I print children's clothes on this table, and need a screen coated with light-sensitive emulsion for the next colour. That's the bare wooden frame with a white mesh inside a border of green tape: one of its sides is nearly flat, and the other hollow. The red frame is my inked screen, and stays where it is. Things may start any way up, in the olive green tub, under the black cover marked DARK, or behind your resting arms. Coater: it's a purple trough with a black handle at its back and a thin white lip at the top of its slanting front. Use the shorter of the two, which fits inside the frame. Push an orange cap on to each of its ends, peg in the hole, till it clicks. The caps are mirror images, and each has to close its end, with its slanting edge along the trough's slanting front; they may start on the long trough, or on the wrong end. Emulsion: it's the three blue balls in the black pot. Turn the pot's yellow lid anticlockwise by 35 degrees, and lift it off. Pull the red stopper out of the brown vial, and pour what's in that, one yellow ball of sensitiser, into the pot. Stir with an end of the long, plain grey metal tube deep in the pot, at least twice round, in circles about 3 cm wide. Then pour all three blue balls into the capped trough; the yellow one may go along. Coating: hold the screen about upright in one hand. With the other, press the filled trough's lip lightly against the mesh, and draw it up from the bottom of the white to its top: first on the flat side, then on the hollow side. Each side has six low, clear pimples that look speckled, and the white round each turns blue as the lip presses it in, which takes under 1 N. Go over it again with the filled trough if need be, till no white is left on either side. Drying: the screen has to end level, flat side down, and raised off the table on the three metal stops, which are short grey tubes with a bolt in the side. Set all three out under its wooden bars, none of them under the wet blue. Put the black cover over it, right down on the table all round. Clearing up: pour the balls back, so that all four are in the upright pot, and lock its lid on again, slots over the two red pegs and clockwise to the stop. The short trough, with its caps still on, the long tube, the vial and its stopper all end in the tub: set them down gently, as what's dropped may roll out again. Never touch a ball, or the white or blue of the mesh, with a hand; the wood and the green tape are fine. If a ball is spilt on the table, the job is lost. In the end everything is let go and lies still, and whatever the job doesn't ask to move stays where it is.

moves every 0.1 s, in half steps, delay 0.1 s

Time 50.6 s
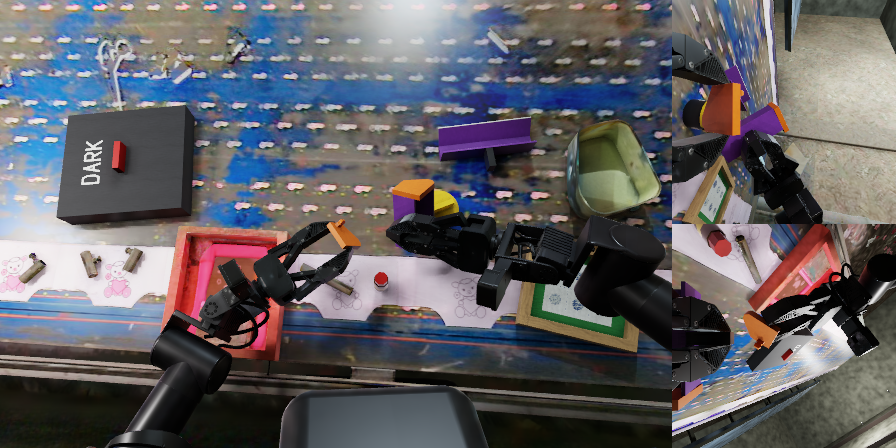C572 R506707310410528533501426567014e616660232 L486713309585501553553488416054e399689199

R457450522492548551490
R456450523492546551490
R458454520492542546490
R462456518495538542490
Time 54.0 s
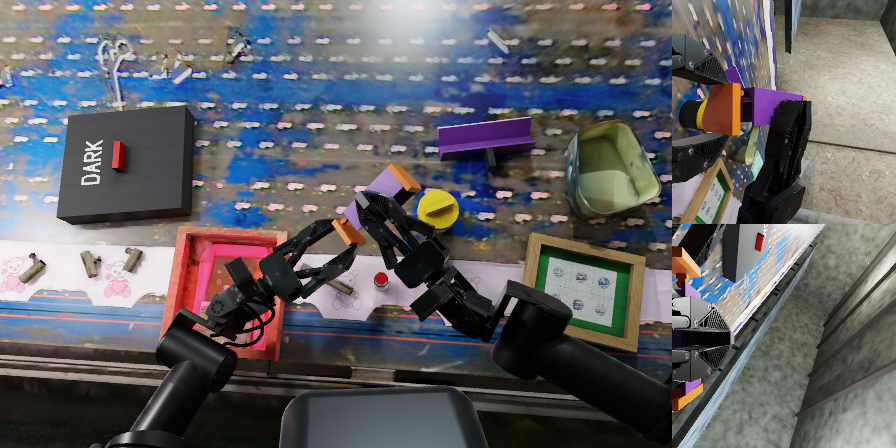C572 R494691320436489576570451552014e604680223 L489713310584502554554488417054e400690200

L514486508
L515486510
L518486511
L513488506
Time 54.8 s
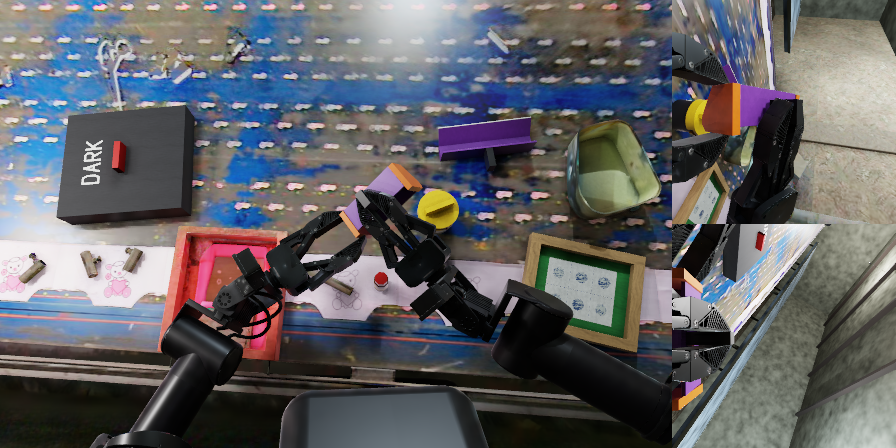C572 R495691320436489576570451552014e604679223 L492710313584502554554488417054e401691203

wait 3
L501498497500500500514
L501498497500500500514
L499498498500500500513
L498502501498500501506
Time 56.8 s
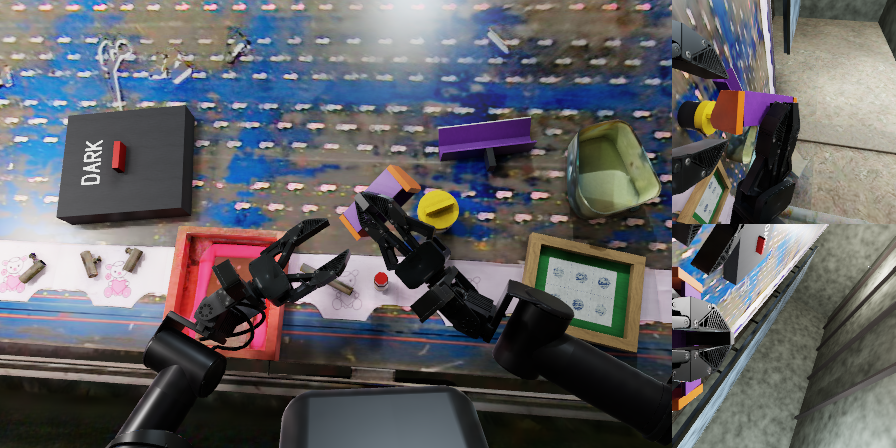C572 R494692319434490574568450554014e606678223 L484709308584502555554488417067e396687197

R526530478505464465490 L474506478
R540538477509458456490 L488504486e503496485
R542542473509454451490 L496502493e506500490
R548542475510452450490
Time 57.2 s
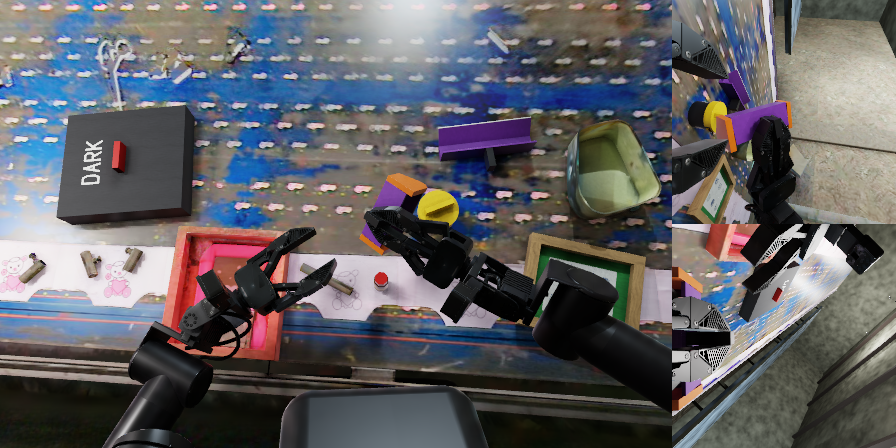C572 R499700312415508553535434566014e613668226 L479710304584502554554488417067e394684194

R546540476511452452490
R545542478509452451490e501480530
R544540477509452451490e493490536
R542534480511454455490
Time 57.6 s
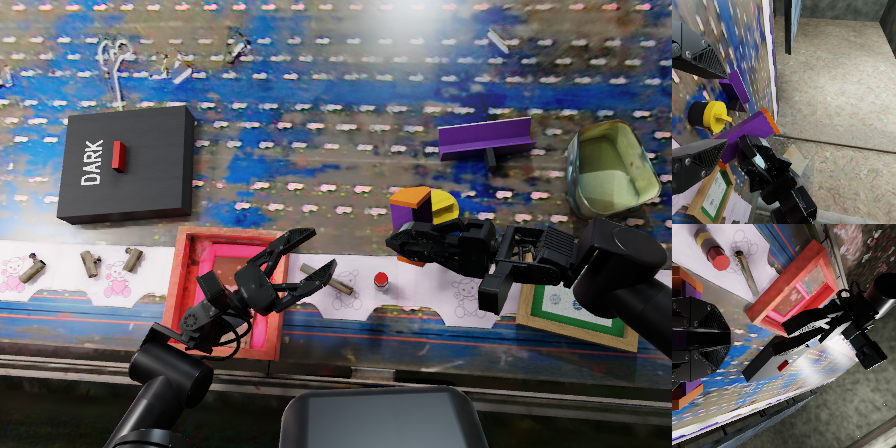C572 R508711304410540520482427566014e615661232 L479710304584502554554488417067e394684194

R539534480510452453490
R539538475510450453490
R537536476510450453490
R537538476510452453490
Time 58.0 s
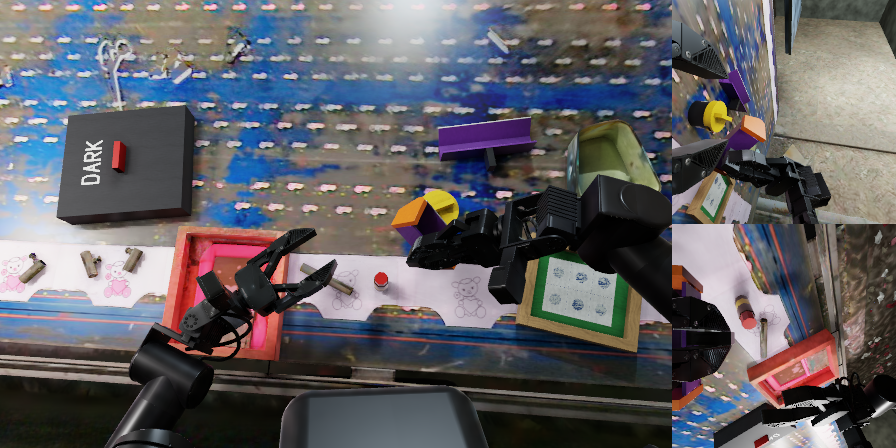C572 R517720298428569493437439547014e611660242 L479710304584502554554488417067e394684193

R534536475510450453490
R537538472507450452490
R535538473508450454490e452510549
R538542473508450454490e452512544
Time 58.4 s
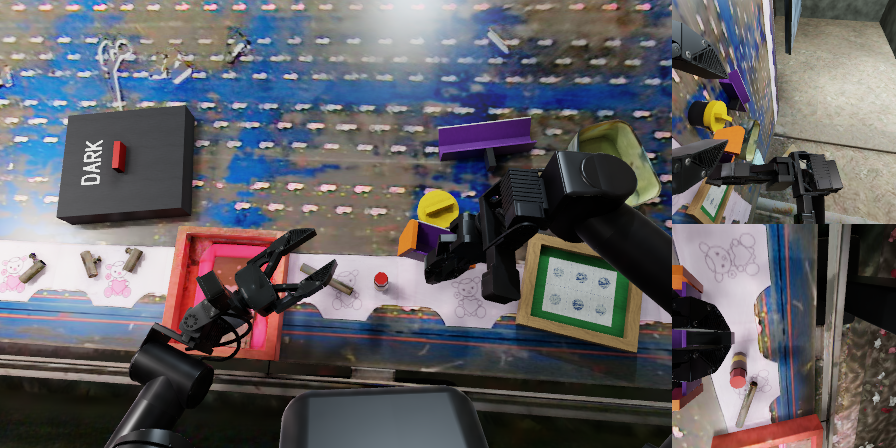C572 R526729291463590477407466515014e604660253 L479710304584502554554488417067e394684193

R531544470506452455490
R528544477506462462490
R518544480503470473490
R514536488500482484490e479488524
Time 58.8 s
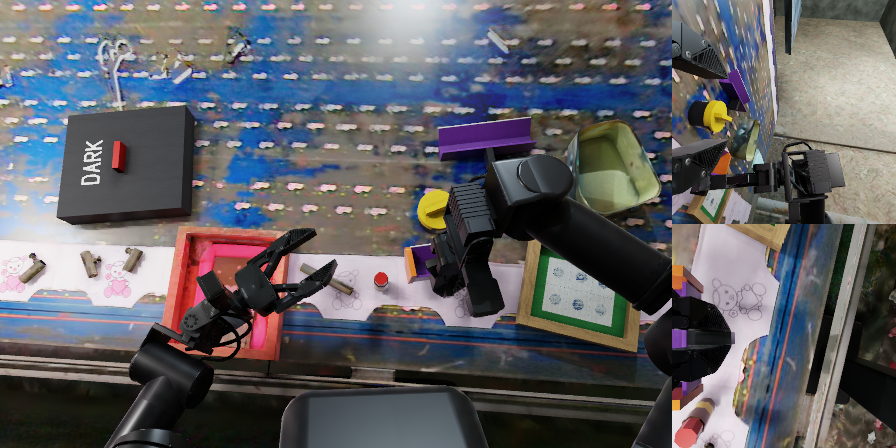C572 R533738286498597475401494484014e595662260 L479710304584502554554488417067e394684193

R506528494500492493490e490482519
R509512504501498495490
R505504501
hold
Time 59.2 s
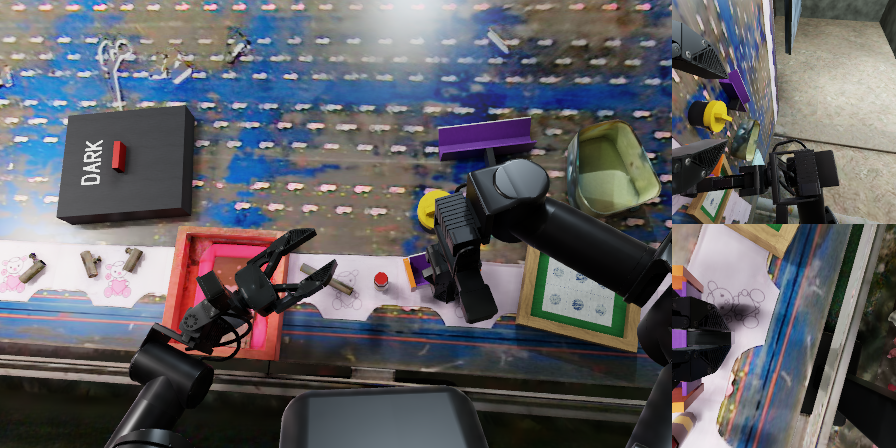C572 R534743285505597475402499478014e593660263 L479710304584502554554488417067e394684193

hold
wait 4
R499512503
R496524505
R496536500
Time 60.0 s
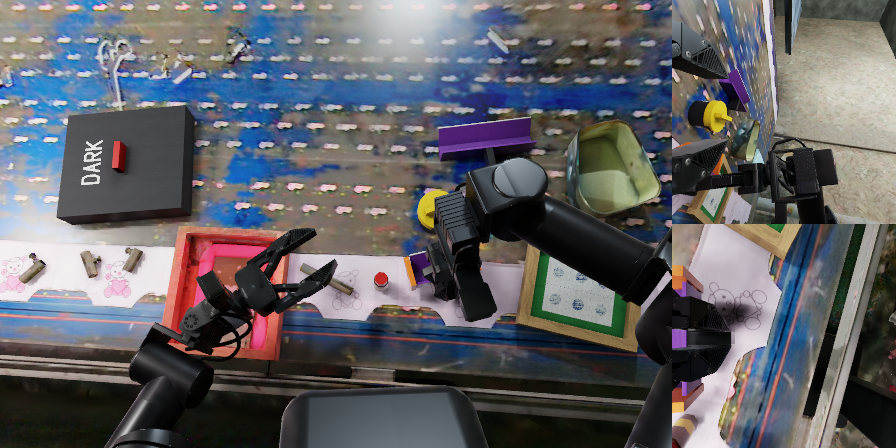C572 R534744286506597476402500479014e592661264 L479710304584502554554488417067e394684193

R497542495
R499532494
R499518494
R498508497e500494504
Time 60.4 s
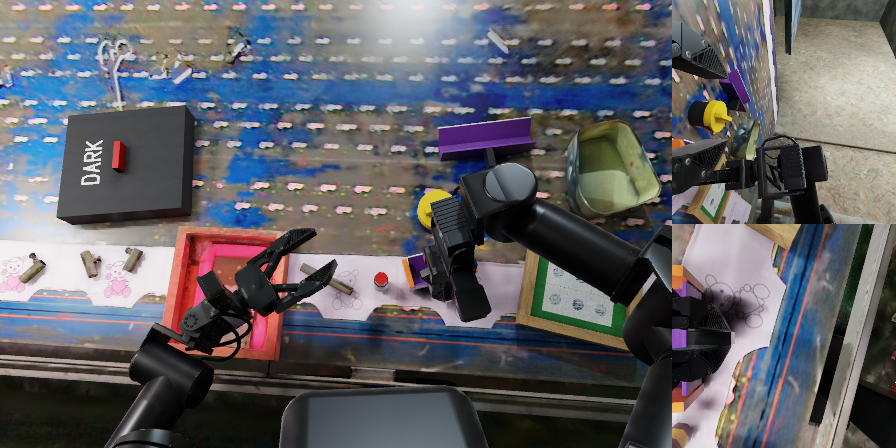C572 R534750286506597476402500479014e589663264 L479710304584502554554488417067e394684193

R498504497e502492503
hold
hold
hold
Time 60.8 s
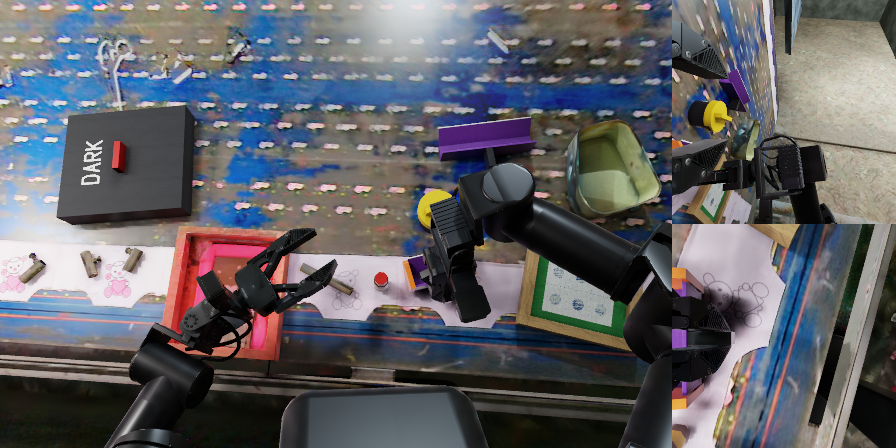C572 R534751286506597475402500479014e589662264 L479710304584502554554488417067e394684193

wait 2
R500500500500500500526 L500500500500500500482
R500500500500500500526 L500500500500500500482
R500500500500500500522 L500500500500500500486
R500500500500500500509 L500500500500500500495
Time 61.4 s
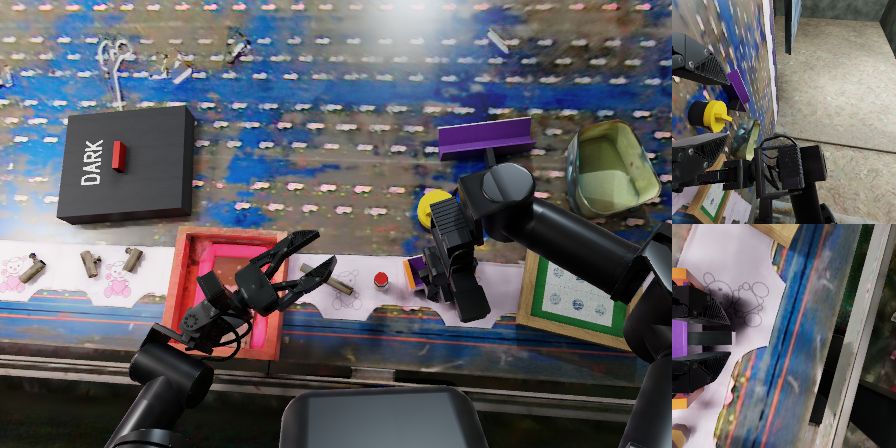C572 R534751286506597475402500479033e589662264 L479710304584502554554488417052e394684193

hold
hold
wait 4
R500492500 L484504500499498503500
R498484501 L468508497498496504500
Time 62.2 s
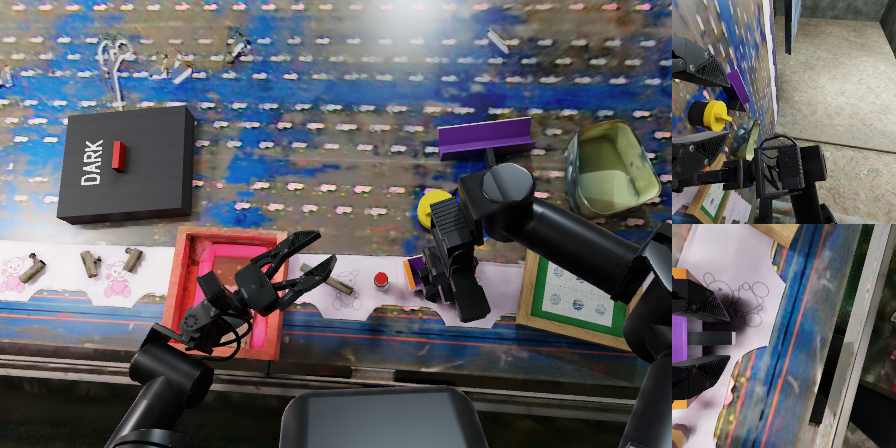C572 R533751286505597475402500479038e589662265 L479710304584502555554488417050e394683193

R501464506 L432514498492492509500
R503450510 L403518496487488514500
R503438512 L379526494486486520500
R501430513 L369530490483486522500e466438462
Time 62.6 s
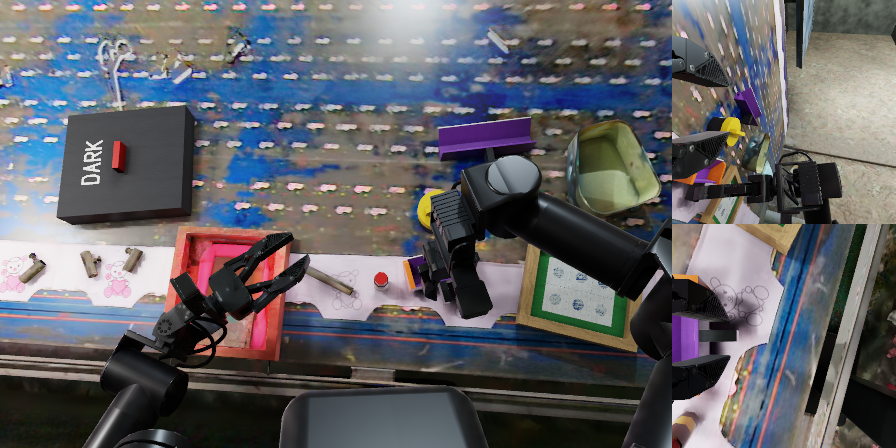C572 R533743286505597474402500479038e591659265 L464712304579511560561487422050e388676189

R503428512 L363532491483486522500e475442461
R503430512e517444513 L363528491483484519500
R502448508e513444515 L362532490482484520500
R507464508 L362532490483484522500
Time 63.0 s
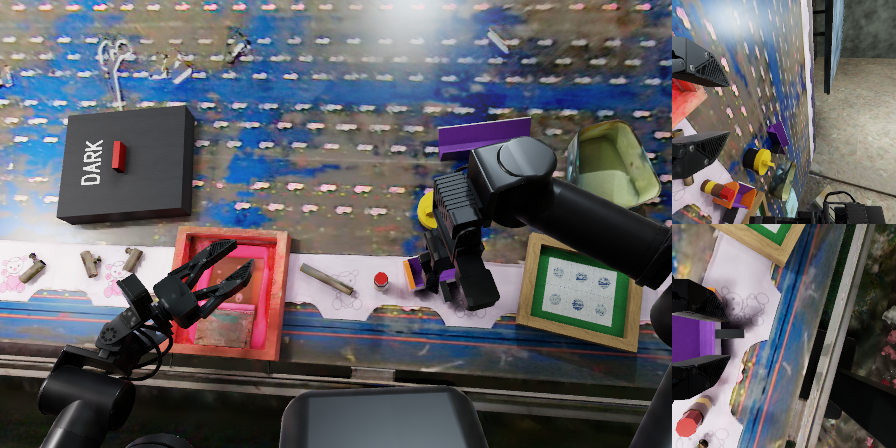C572 R532729288505597474402499479038e593652267 L436718303570529565570487430050e383665183

R506484503 L362530492483484522500
R505494501 L362528492482484520500e495476487
R504500500e501476506 L360526493482484520500e496484493
R504500500e502472508 L359522496486482520500
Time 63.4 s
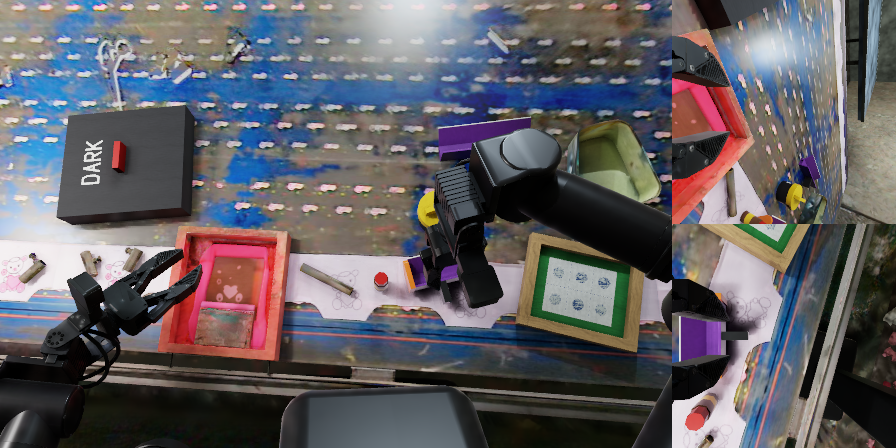C572 R532726288505597475402499479038e594647268 L409724301557547567579490440050e379658180

R506498503 L360524498486484520500
L362526497483484519500
L366526499484484521500
L373528500484486521500
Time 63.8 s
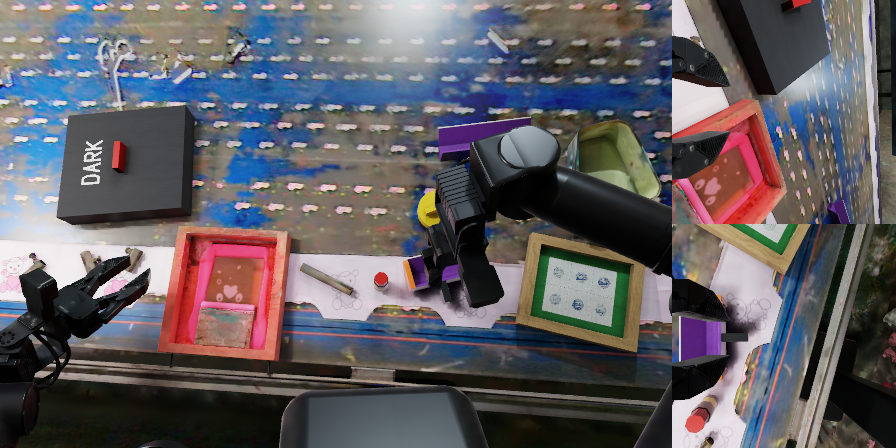C572 R533726289505597475402500479038e594644269 L381729300542561567587495451050e377654182

Re500482504 L404534505487490514500
Re499480505 L430536515492492509500e491516536
R504498502 L468530516497496506500e497522527
L491520521
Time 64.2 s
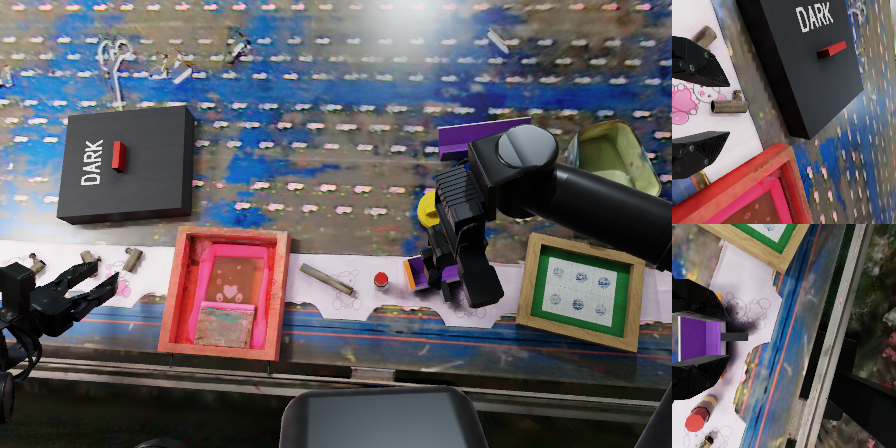C572 R533726289505597475402500479038e594642270 L363737300531571564590499457050e374654187

L499510514
L498502508
L498496508
L499496505
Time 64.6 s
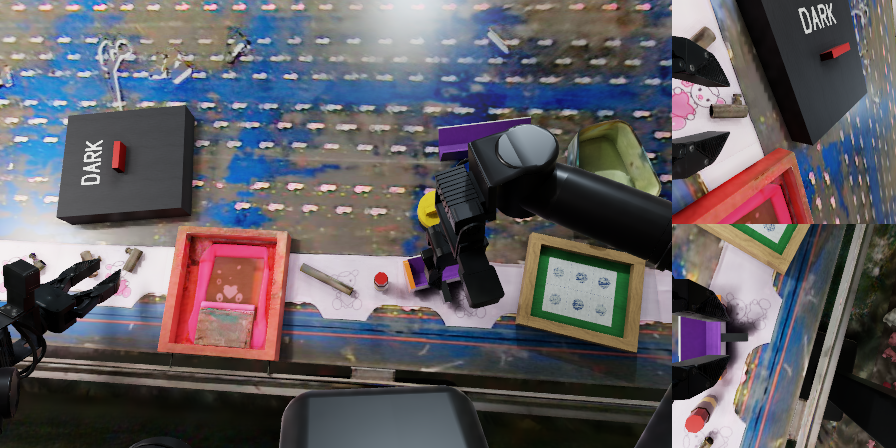C572 R533726289505597475402500479038e594642270 L363739302530571564591500458050e374656189

L499498505
L498498504
L498498504
L498498504
L498498504
L498498504
L499498503
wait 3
L505508504
L508520507
L512538514
L515548521
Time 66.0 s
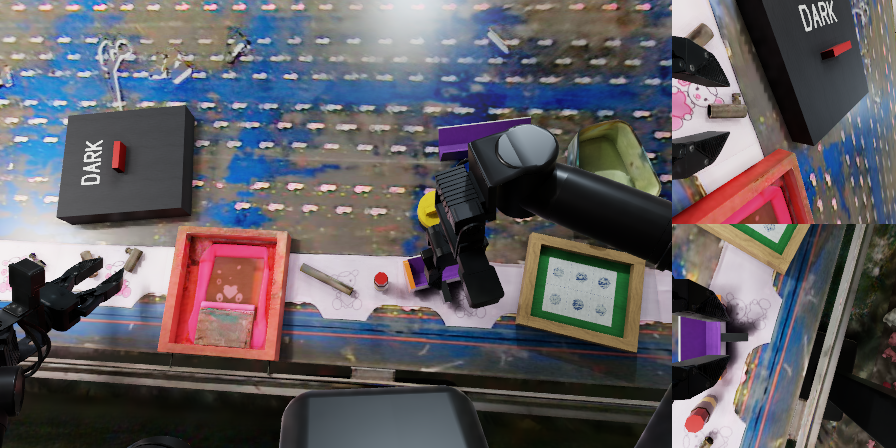C572 R533726289505597475402500479038e594642270 L364742303530571564591500458050e374657191

L514546524
L511538523
L507524519
L505514513
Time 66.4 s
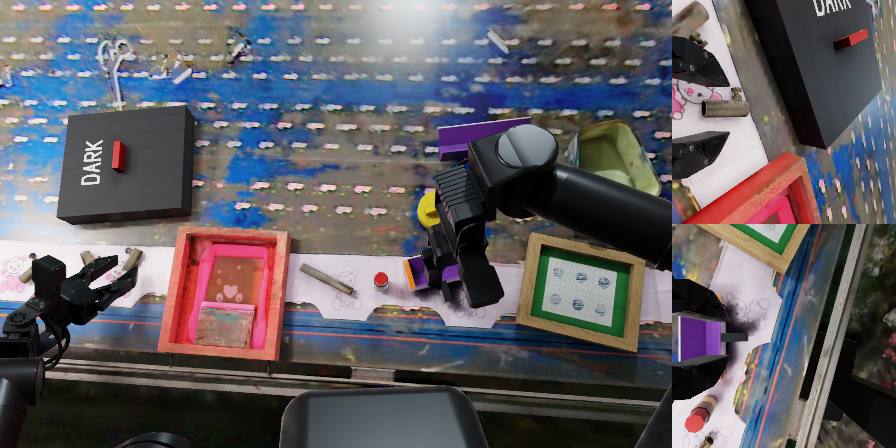C572 R533726289505597475402500479038e594642270 L366751307530571564591500458050e375661196

L501504509
hold
hold
hold
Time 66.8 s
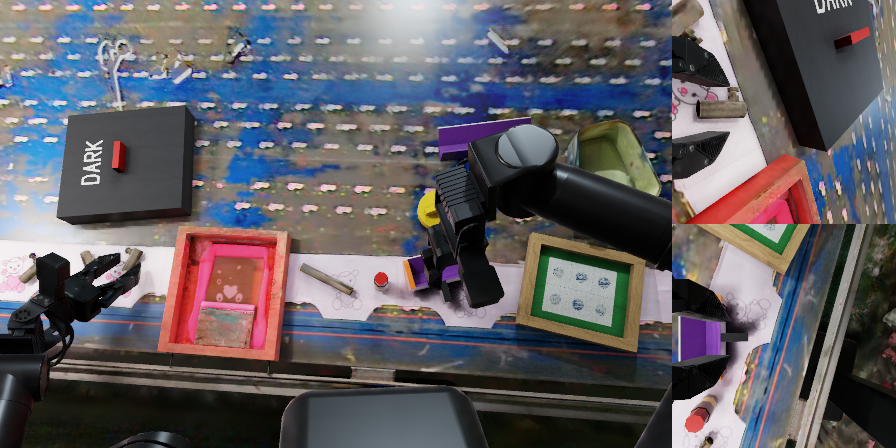C572 R533726289505597475402500479038e594642270 L366752308530570564591500458050e375663198

hold
L500500500500498500460
L502500499500498500460
L502500499499500498460
L501502497499500498478
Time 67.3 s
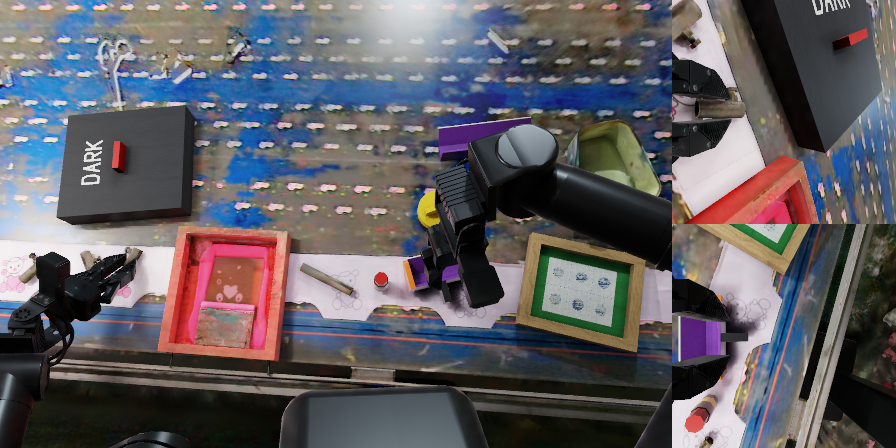C572 R533726289505597475402500479038e594642270 L366752309530570565591500458022e375662198

L500502496500500500480
L501504497500500500480
L501502497500500500480
hold
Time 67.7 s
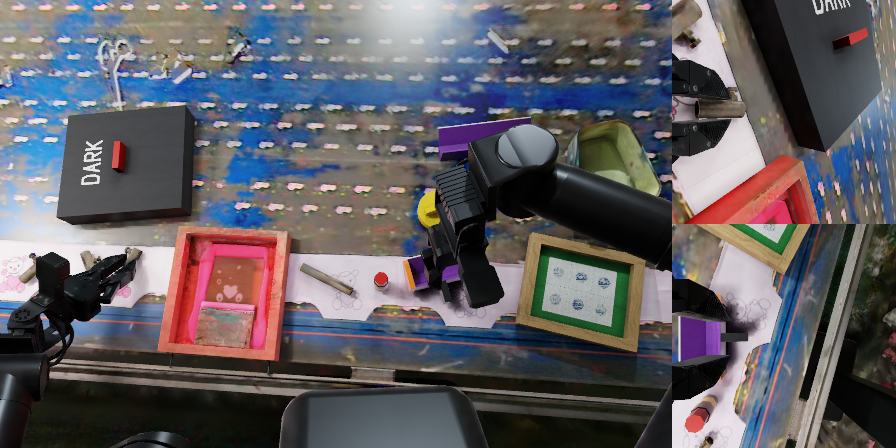C572 R533726289505597475402500479038e594642270 L366752309530570565591500458021e375662197

hold
L501502497
L501502497
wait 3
L499494498
L499486498
L504468502
L508452507
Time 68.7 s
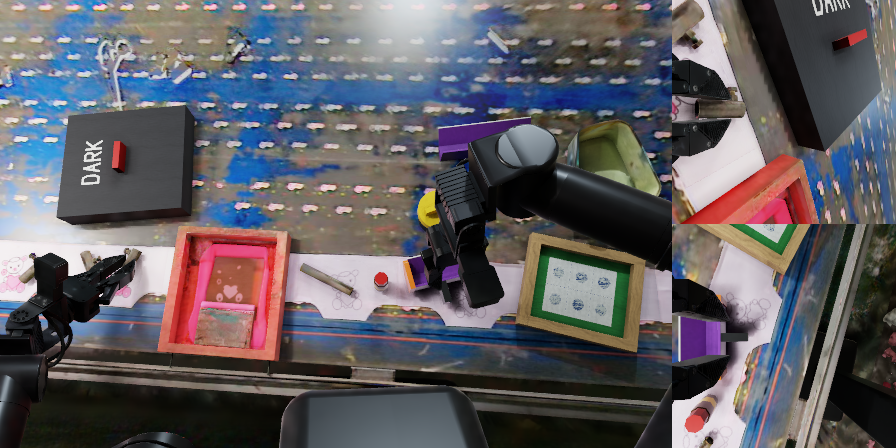C572 R533726289505597475402500479038e594642270 L366750308530570564591500458021e375661197

L525442520
L542438533
L572442553
L589450566502504499490
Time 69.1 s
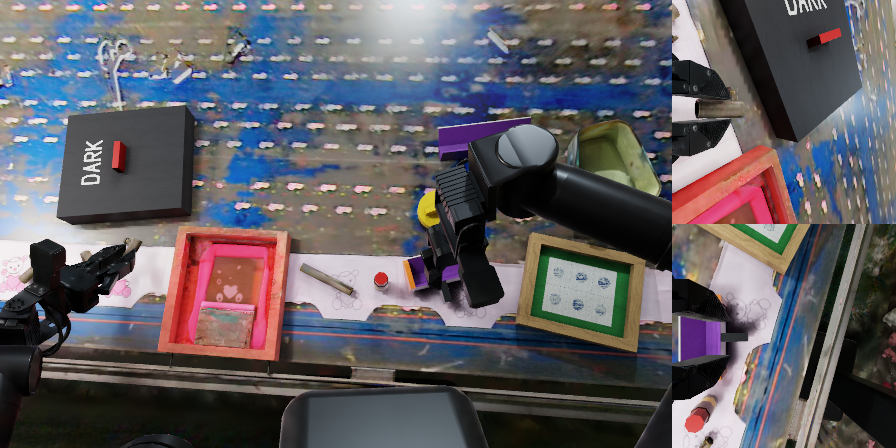C572 R533726289505597475402500479038e594642270 L373740312529571564591500459021e373658196

L604462576502506499490
L607470581503506501490
L610478582503506501490e500524572
L608482583503506501490e508532578
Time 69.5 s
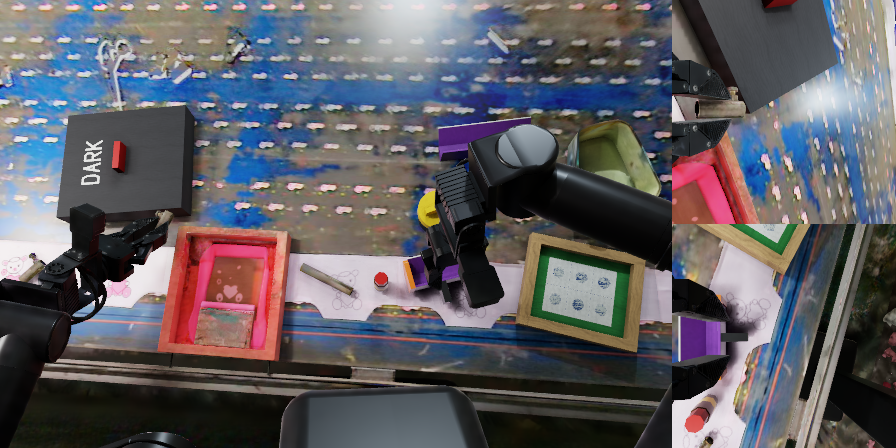C572 R533726289505597475402500479038e594642270 L392736325530572563591499458021e371658205

L610476591504506500490
L609476592506506499490
L607478593506504499490
L609486592
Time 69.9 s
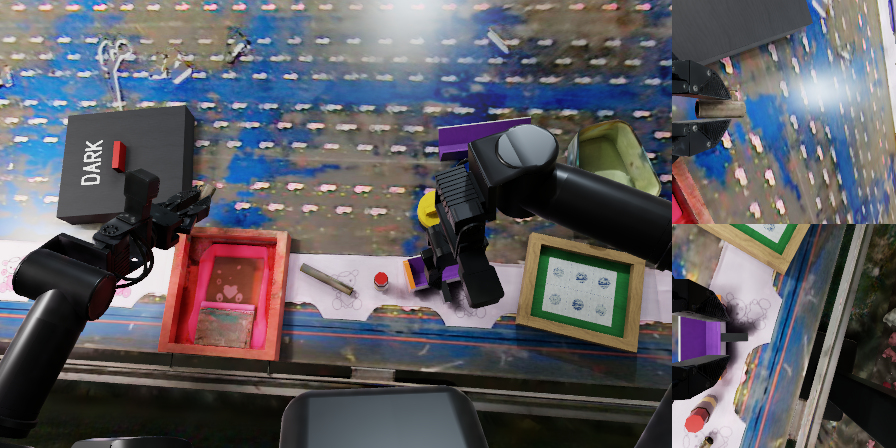C572 R533726289505597475402500479038e594642270 L413736339531572562589500455021e375666221

L611496593505504497490
L609508589505504497490
L590522572e574550568
L573532557e568540553
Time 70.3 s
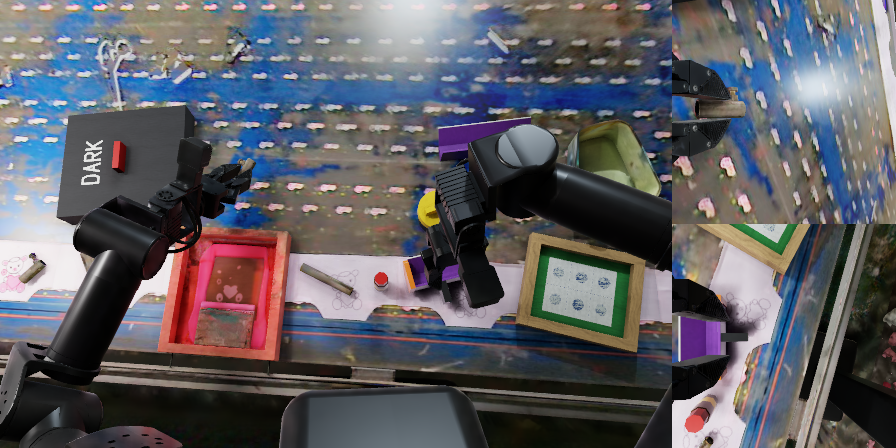C572 R533726289505597475402500479038e594642270 L433740355532571562589501454021e387677236

L544530532
L523522516
L506508510
L505500504
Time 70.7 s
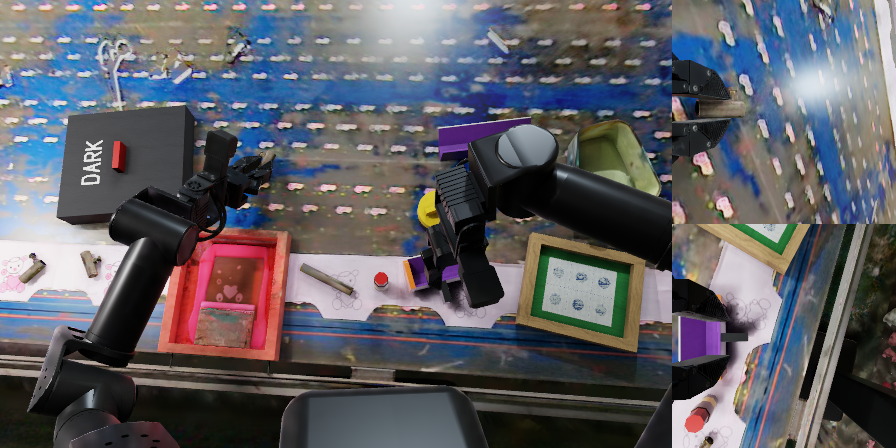C572 R533726289505597475402500479038e594642270 L441746360533571562589500454021e395682242

L500494504
L500494504
L500494504
L500494504
L500496504
L500496504
L499496503
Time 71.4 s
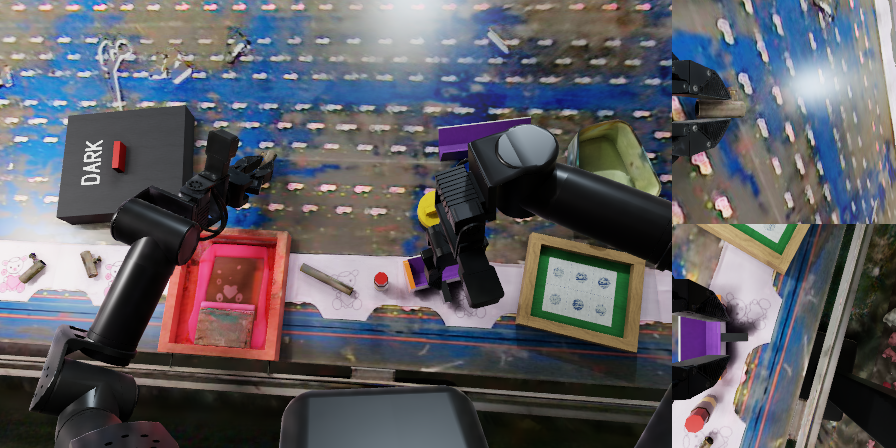C572 R533726289505597475402500479038e594642270 L441746361533571563589500454021e395682243

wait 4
L500508504498500501490
L500520504
L504530502
L504536500497500499490
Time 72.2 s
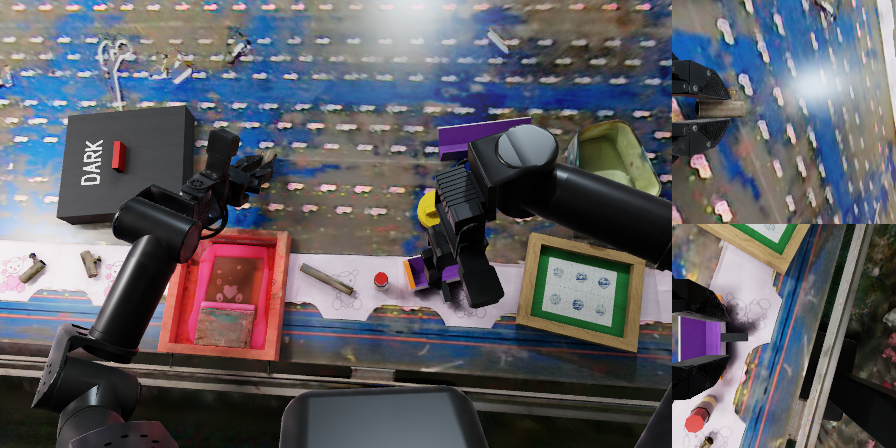C572 R533726289505597475402500479038e594642270 L441748361532571562589500454021e396682244

L503526498
L502514499
L501504502
hold
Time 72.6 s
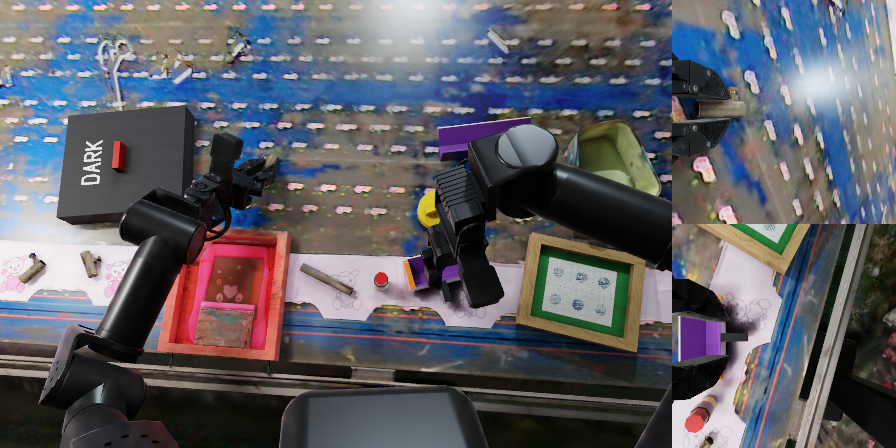C572 R533726289505597475402500479038e594642270 L441752361532572562589500454021e398683244

hold
hold
L502502499500500500526
L502502499500500500526
L500502500500500500522
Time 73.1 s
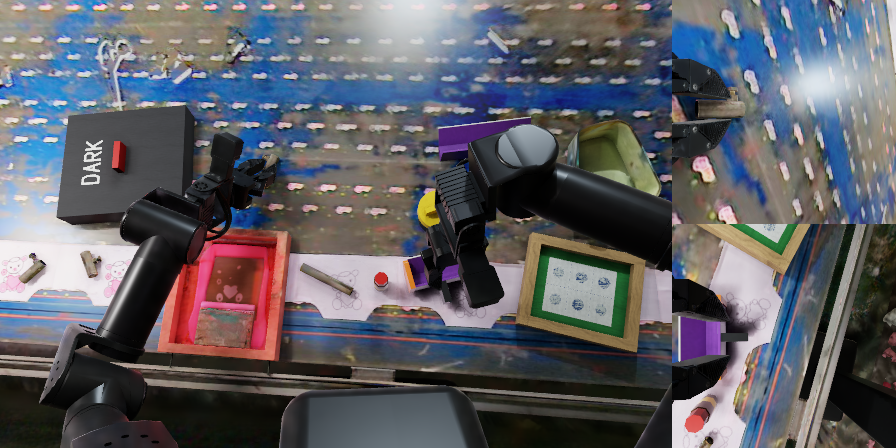C572 R533726289505597475402500479038e594642270 L441752362533572562589500454030e398683244

L499502498500500500509
hold
hold
hold
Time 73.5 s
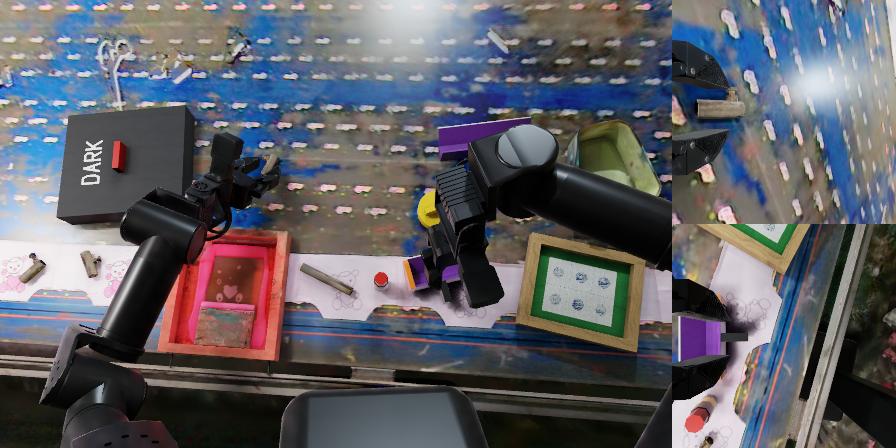C572 R533726289505597475402500479038e594642270 L441752361533572562589500454045e398683244

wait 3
L498492497
L497486495
L488470486
L484458480
L466444473497504506500
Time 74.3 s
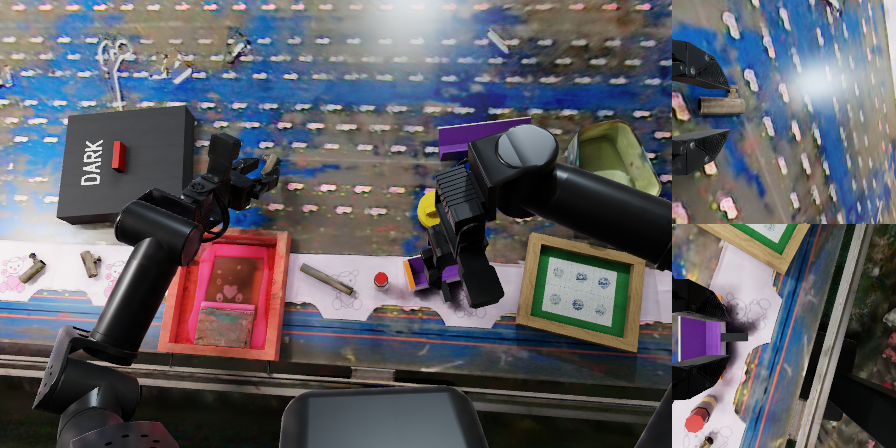C572 R533726289505597475402500479038e594642270 L441748359533572561588499453045e395682242

L453438467494506510500
L426430464491512517500
L409432458486518520500
L389434460485520525500
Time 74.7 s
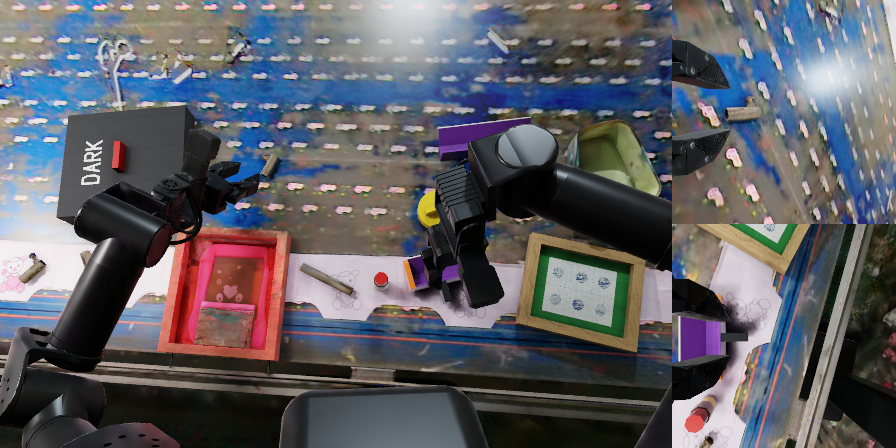C572 R533726289505597475402500479038e594642270 L431736351532578553585501447045e385673240

L384444459484522528500e443414498
L380462456484522528500e454418492
L382474453483522526500
L379486450482522529500
